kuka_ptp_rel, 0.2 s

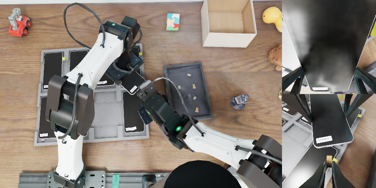R joints 50 85 34 12 12 10, 278 17 92, 65 43 -62, 55 -84 0, 11. L joints -24 123 104 -74 6 -67, 365 79 91, -8 -7 -99, 71 -71 -1, 76. Camera 18 15 885, 33 1 -94, 0 -100 -2

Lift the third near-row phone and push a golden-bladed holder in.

R: GRIP(0.0)
L: PTP_REL {A1 -0.41, A2 0.02, A3 -0.04, A4 0.04, A5 0.02, A6 -0.36}
L: GRIP(60.4)
